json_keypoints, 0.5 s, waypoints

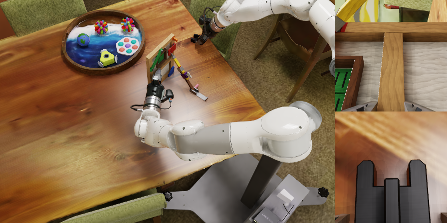R 663 -240 13, 48 11 -87, 24 -97 1, 63. L 607 111 110, 59 -80 4, 5 -1 -100, 18. Camera -33 693 1204, 36 -36 -86, -71 -70 0
{"right": {"points": [605.3, -253.8, 117.7, 652.6, -200.1, 12.9, 672.7, -280.6, 13.5]}, "left": {"points": [536.1, 207.6, 105.3, 608.1, 110.8, 91.0, 606.4, 111.3, 128.6]}}

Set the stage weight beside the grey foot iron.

{"right": {"points": [607.8, -251.4, 117.5, 655.2, -196.8, 13.0, 675.8, -278.3, 13.5]}, "left": {"points": [537.0, 208.3, 106.3, 608.3, 111.5, 100.0, 607.7, 111.8, 119.9]}}
